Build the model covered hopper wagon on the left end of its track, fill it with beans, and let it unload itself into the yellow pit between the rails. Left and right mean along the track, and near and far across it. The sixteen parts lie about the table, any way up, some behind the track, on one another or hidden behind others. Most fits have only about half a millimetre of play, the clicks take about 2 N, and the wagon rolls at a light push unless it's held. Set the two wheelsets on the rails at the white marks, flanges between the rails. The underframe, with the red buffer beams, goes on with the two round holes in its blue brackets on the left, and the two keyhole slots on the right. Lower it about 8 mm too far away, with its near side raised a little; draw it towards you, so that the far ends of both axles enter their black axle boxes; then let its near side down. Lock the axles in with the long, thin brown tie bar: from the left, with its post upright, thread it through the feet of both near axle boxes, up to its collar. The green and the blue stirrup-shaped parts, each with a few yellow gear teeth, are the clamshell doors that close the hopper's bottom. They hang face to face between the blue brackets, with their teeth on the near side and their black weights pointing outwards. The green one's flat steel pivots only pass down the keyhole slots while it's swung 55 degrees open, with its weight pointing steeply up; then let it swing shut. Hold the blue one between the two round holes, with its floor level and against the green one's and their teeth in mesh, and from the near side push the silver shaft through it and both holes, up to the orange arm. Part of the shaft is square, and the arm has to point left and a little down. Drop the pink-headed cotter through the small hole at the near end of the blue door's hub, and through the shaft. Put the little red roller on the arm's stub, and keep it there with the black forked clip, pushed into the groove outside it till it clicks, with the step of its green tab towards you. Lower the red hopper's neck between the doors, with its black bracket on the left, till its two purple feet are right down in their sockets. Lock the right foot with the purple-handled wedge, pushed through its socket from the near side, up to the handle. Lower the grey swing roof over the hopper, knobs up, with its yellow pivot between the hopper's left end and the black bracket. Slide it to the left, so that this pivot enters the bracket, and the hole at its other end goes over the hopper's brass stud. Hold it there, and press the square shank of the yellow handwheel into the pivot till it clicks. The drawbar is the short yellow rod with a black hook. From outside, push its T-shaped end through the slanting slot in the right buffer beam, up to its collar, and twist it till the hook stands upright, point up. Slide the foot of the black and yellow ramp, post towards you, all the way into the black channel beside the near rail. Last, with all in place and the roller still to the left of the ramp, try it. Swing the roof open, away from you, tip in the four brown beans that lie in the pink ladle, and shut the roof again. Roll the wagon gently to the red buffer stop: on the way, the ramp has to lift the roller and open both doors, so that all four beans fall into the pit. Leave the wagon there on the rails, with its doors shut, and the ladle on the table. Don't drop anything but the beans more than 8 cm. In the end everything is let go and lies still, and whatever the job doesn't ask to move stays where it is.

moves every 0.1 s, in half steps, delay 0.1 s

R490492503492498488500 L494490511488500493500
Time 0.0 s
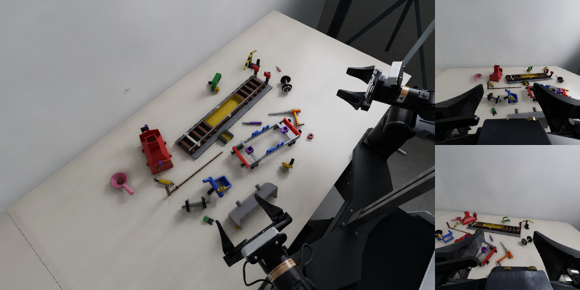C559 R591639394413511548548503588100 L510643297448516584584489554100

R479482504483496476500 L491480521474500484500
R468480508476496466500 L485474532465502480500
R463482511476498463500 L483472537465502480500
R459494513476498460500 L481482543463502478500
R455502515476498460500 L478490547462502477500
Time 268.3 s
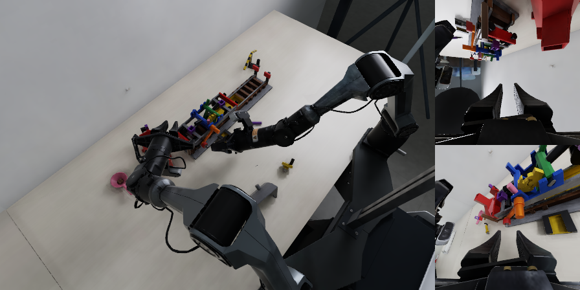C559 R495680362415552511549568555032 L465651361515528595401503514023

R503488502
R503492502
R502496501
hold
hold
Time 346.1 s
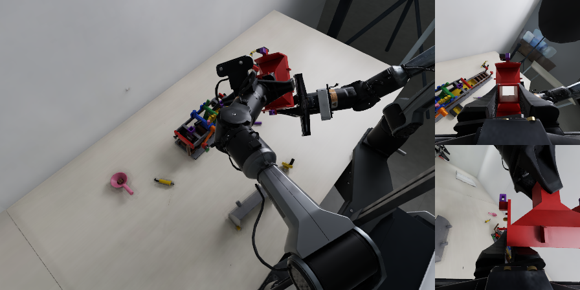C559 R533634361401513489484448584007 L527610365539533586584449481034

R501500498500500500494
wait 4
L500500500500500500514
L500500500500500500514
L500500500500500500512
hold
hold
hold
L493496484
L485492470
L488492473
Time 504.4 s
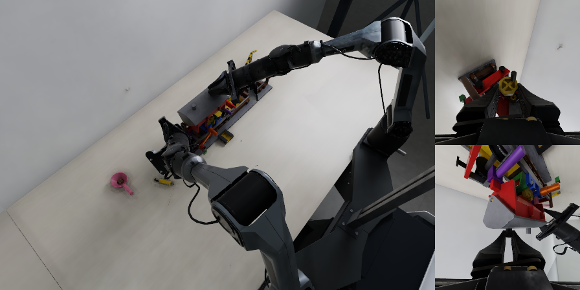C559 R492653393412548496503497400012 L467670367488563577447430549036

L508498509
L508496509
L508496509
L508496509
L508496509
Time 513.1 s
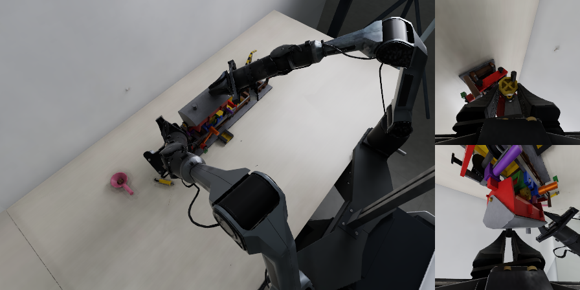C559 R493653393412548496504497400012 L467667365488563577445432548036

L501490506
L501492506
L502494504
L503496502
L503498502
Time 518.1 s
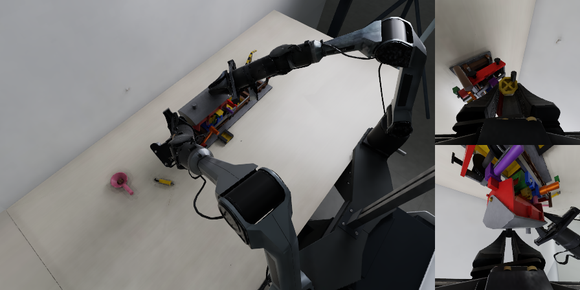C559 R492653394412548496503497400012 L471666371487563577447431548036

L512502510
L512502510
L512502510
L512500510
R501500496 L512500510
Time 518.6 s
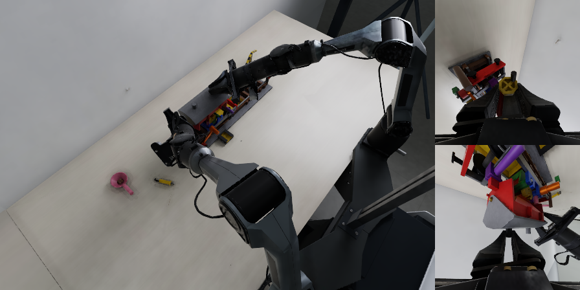C559 R492653394412548496503497400012 L471666371486563576446430548036

R501500496 L512502507
R501500496 L512500507
L512500507
L511500509
L512500507
L512500507
L512500507
L512500507
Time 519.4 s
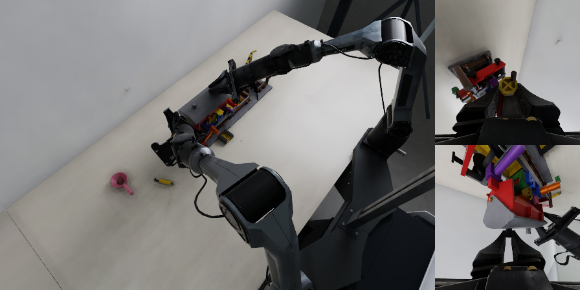C559 R492653394412548496503498400012 L471666371486563576446431548036

L512500507
L506500502
L501500496
L499500494500502500514
L499500494500502500514
L499500494500502500512
R499500507 L496502492
R501502511 L495498483
R501500511 L494492475
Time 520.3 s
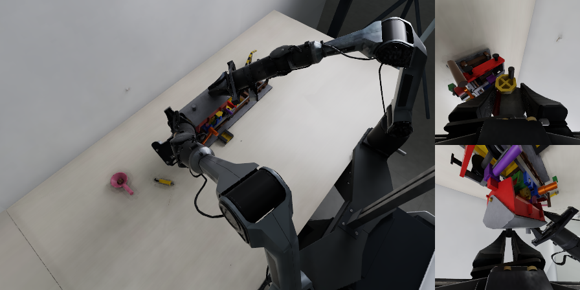C559 R492653392412548495504497400012 L472665372488563577446431548048

R501500511 L497482462
R501500511 L502476450
R501500508 L501476442
R501500506 L497478439
R499500504 L495490452
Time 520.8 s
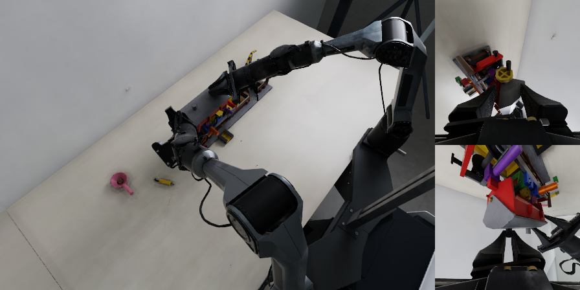C559 R492653393412548495504497400012 L474659366489561578447430547048

L493500467
L493508477
L492510478
L491510480
L491508480
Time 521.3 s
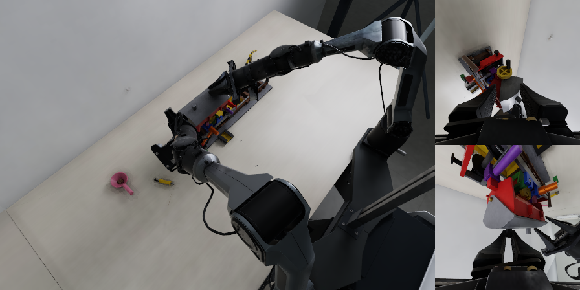C559 R492653393412548495504497400012 L474657365489562578447430548048

L493508484
L495504491
L498502496
hold
hold
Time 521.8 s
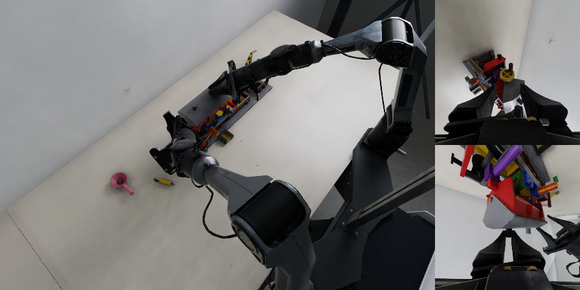C559 R492653393412548495504497400012 L473658362488563577446431548048

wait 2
R500500500499500502519
R500500500499500502519
R500500500500498500514
hold
R500504503
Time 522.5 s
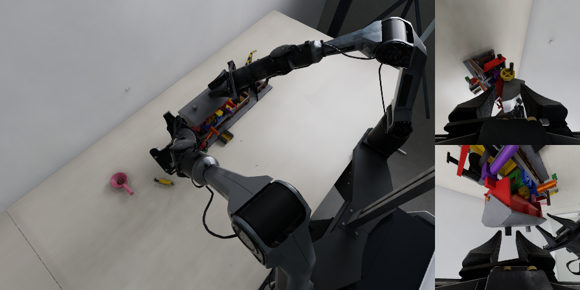C559 R492653392412547494504495400029 L473658362488563577446431548048

R501502506
R499502504
R507498503
R516496505
R528490507
R536486503
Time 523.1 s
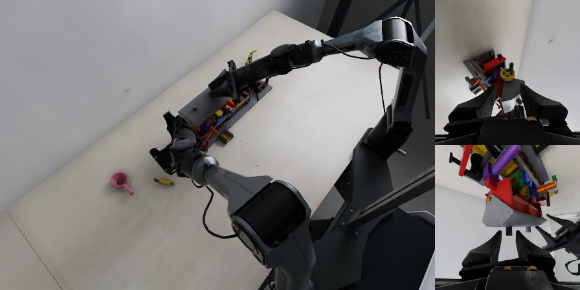C559 R493653393412547494504496400029 L473658362488563577446431548048

R534484502
R530486501
R527488501
R524490502
R524492502
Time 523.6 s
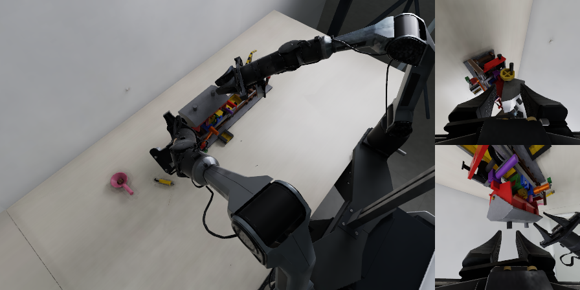C559 R498649393412547494504496400029 L473658362488563577447431548048

R523492500
R523492500
R518494499
R514498498
R510500500
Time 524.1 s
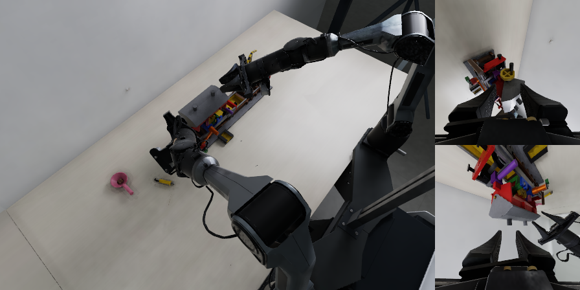C559 R501648393412547494505497400029 L473658362488563577447431548048

R508502499
R507500501
R507500501
R506500499
hold
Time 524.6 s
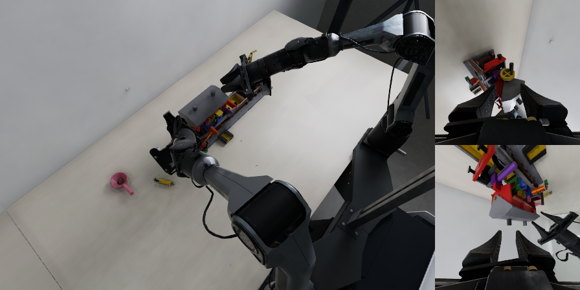C559 R502648393412547494505496400029 L473658362488563577447431548048

hold
hold
hold
L493472509507500513508
L485444519513498528508
L477432522512496540500
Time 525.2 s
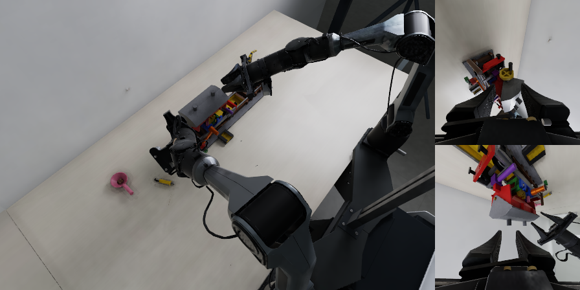C559 R502648393412547494505496400029 L472655363485560579451426547055

L474434523508492542500
L476456517499490540500
L476472514494488539500
L479482507490488541500
L483482502483490537500
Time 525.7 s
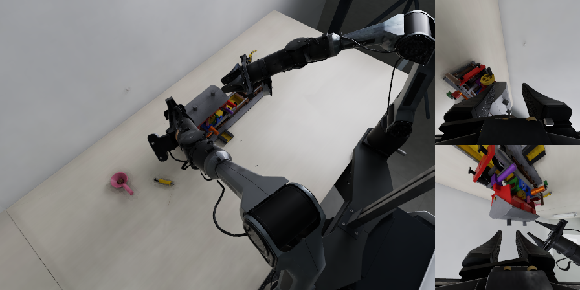C559 R502648393412547494505496400029 L468648366464554576472416546056

L489484501487492526500
L493484502494496513500
L498486506
L499488507
L499488507
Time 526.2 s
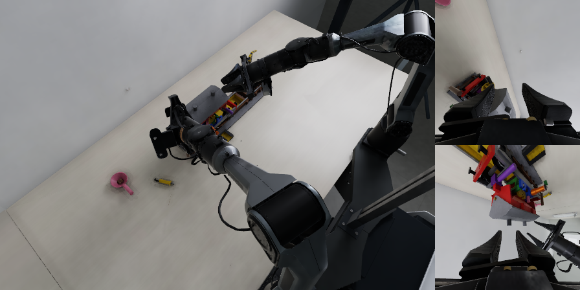C559 R502648393412547494505496400029 L466648365456554571480416551056

L501488506
L501492506
L500496503
hold
hold
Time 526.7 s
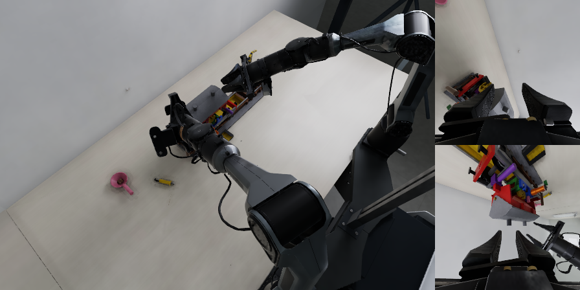C559 R502648393412547494505496400029 L466647366455553572480416550056

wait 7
L497508498495496509500
L491516495491494521500
L493516487482490529500
L493518477478488534500
L497534465468490533500
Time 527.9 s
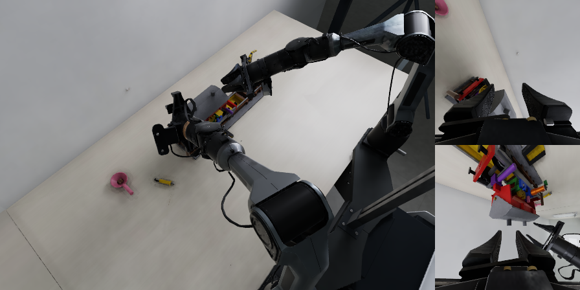C559 R502648393412547494505496400029 L466647365446552567489417555056

L501544457463490530500
L504556450459490529500
L505564445458490527500
L508572442456492526500
L508576442456492523500
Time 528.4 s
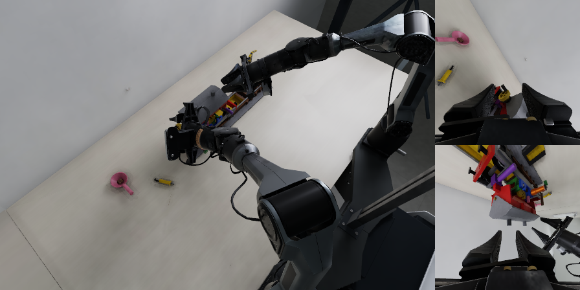C559 R502648393412547494505496400029 L467655357432554550501432573056

L509578441456496523500
L509578441454498525500
L511576442454500525500
L511572445454502525500
L511570448454504525500
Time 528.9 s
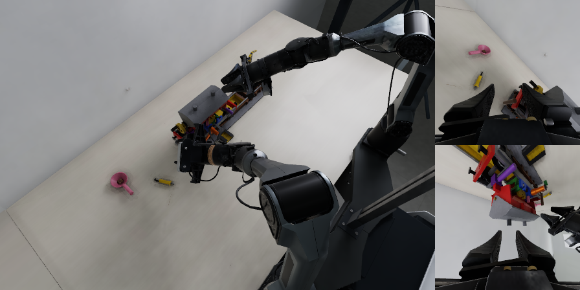C559 R502648393412547494505496400029 L470667347424555535507453588056

L511570448454506525500
L510566452456508523500
L509560456460508522500
L507548465468508518500
L507542472473506514500
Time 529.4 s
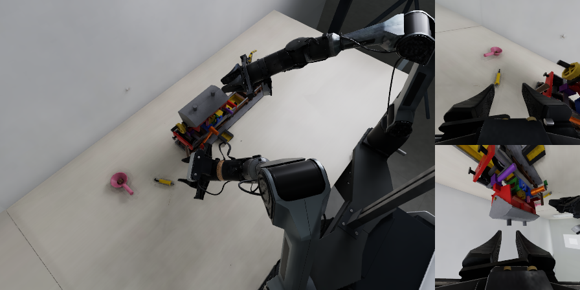C559 R502648393412547494505496400029 L472679337417551523516483597056

L505536478477506510500
L502532481480506509500
L502528481484506507500
L502526484484504507500
L502526484485504506500
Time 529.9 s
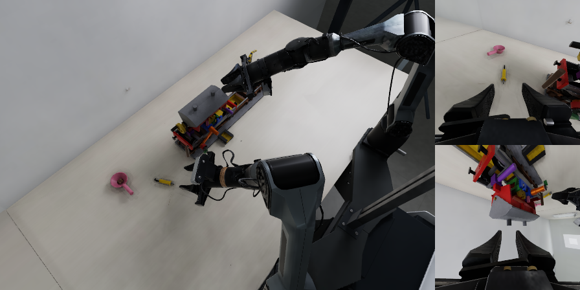C559 R502648393412547494505496400029 L473684335415549520520494598056

L502526484485504506500
L502524484488504506500
L501518486489504504500
L502514488492502504500
L500510490495502503500
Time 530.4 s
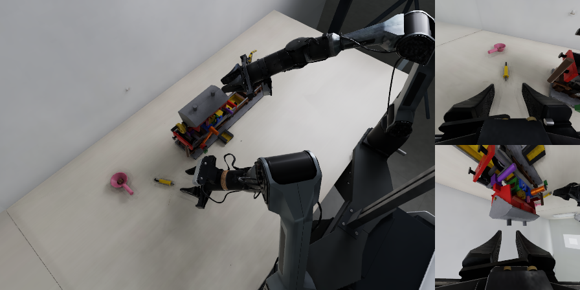C559 R502648393412547494505496400029 L474686334415549519521499598056

L500510490495502503500
L500510490495502503500
L500510490495502503500
L501508493
L501504496
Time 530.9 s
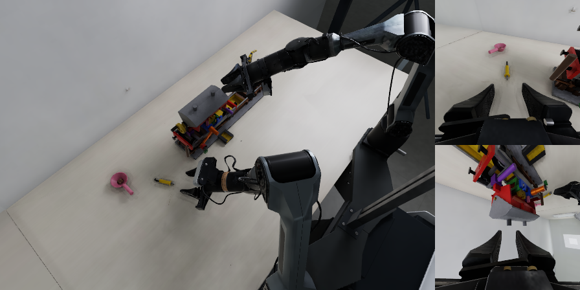C559 R502648393412547494505496400029 L474687332414548519522502597056

hold
hold
hold
hold
L502466517514504498500
L502432532530508498500
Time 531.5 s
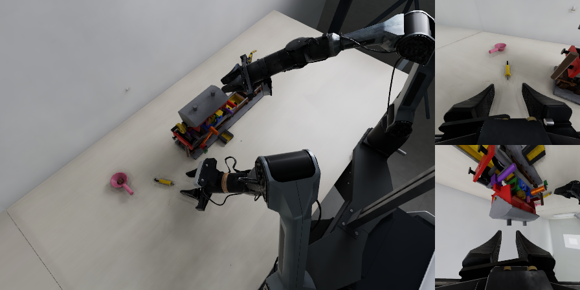C559 R502648393412547494505496400029 L474687332414548519523501597056

L505404548542512498500
L509394556547514496500
L511392560546516493500
L511390563545518492500
L510384567543520491500
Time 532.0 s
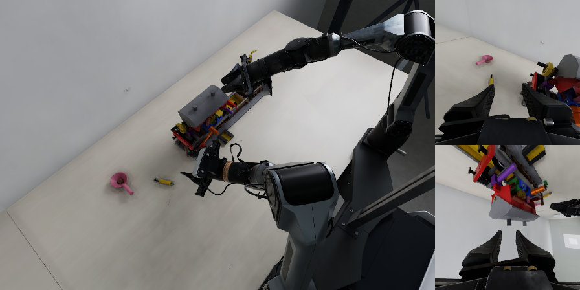C559 R502648393412547494505496400029 L476668343418540541532473591056

L511378570545520492500
L511368570545522492500
L512364568543524494500
L513362567541526494500
L514360565538528494500
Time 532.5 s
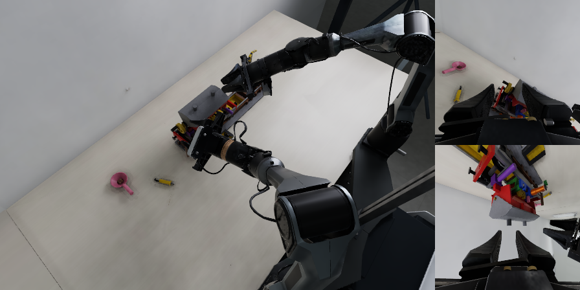C559 R502648393412547494505496400029 L478647356426530560541449576056

L514358562534530496500
L514356560531532499500
L512354558526534500500
L511354557520536501500
L498402554501536496500
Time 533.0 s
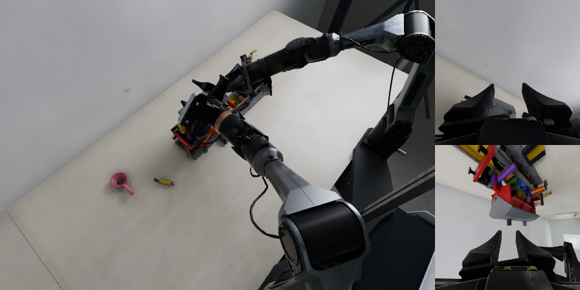C559 R502648393412547494505496400029 L481619371444516581553432551056

L486450553483536492500
L467504532468526489500
L453546514457516486500
L446560488455506489500
L446556475459502490500
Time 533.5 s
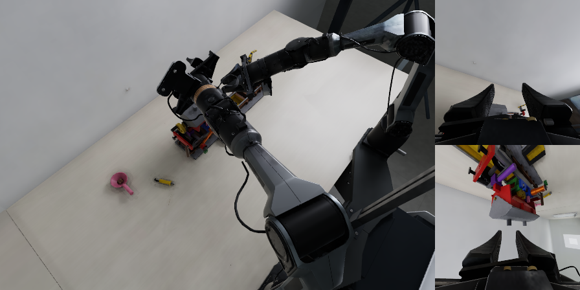C559 R502648393412547494505496400029 L475618377459536584557438554056

L449554467465496490500
L450558463466492491500
L461546469472492493500
L463548466473492492500
L463552463473492492500
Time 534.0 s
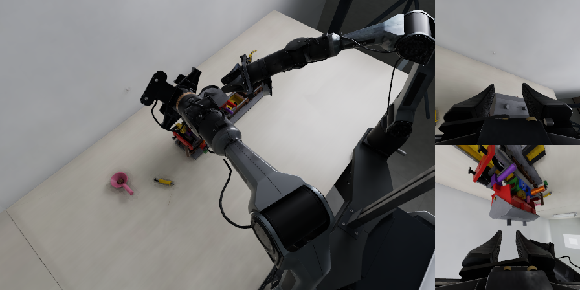C559 R502648393412547494505496400029 L467631371460557572551448569056

L463552463473492492500
L464558458472490490500
L465560457472488490500
L468556457473488492500
L469556452472488490500
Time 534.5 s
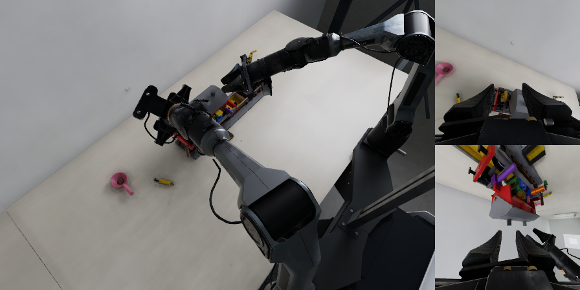C559 R502648393412547494505496400029 L462643364461571558544459580056

L467556448472488490500
L469554449473488492500
L471556446472488490500
L473556445472486490500
L475554444472488490500
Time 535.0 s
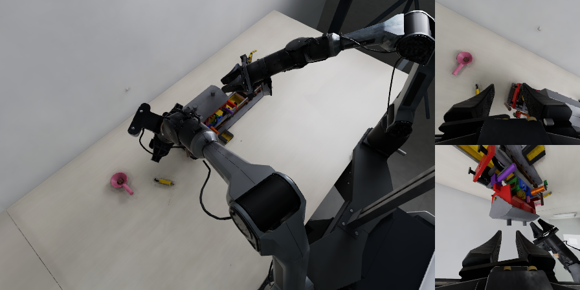C559 R502648393412547494505496400029 L457658354463585538535475590056

L477556443472488490500
L479558443472488490500
L480554445475488490500
L486534460482490493500
L486528466485492493500
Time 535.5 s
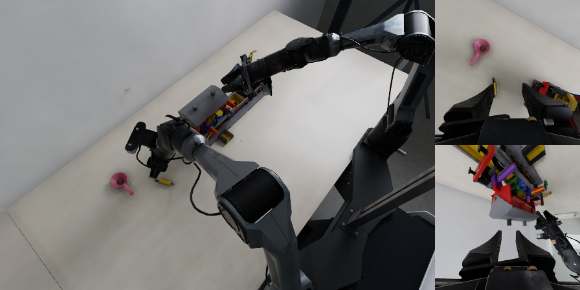C559 R502648393412547494505496400029 L454671344467592520528490595056

L490524471487492494500
L490524471487494494500
L491520473488494496500
L490514477490494497500
L491510480491494498500
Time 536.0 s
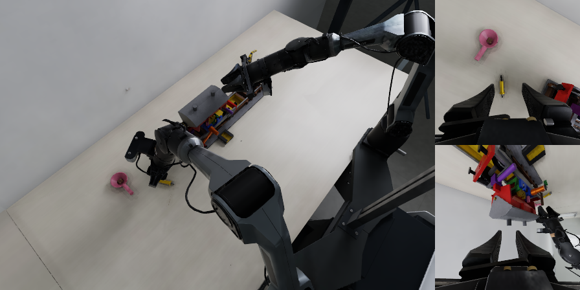C559 R502648393412547494505496400029 L454677340469594512526496597056

L492508481493494497500
L491506483494496498500
L491506483494496498500
L491506483494496498500
L493502484494496498500
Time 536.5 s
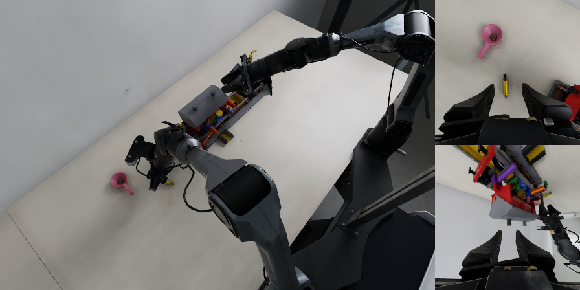C559 R502648393412547494505496400029 L454680338470595508524500597056

L494498488496496499500
L493494489
L493492492
L493492492
L495492493
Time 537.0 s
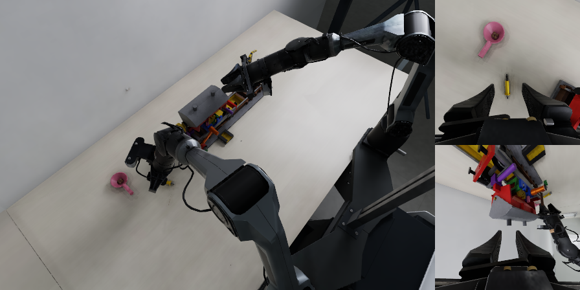C559 R502648393412547494505496400029 L453681337471595506524501597056

L495494493
L495494496
L497496498
hold
hold
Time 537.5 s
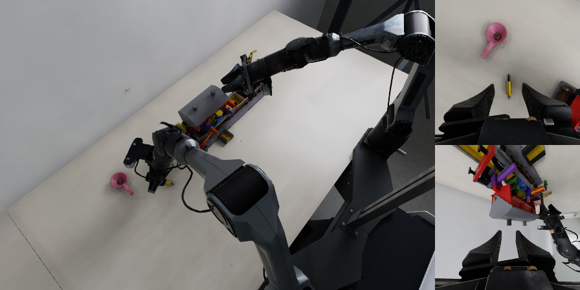C559 R502648393412547494505496400029 L453680336471596505523502597056

hold
L503466525515504507500
L507432549527510514500
L510406567539514518500
L514394578545516521500
L525394584545518518500
